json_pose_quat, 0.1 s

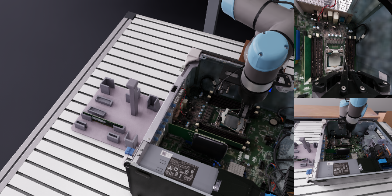R 287 -8 65, -26 0 -96, -96 1 26, 4. Camera 950 -21 828, -58 -27 -77, -41 91 0
{"arm": {"position": [0.287, -0.008, 0.065], "rotation": [0.095, 0.699, -0.703, -0.093], "gripper": 0.004}}

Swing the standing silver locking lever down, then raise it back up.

{"arm": {"position": [0.288, -0.007, 0.060], "gripper": 0.000}}
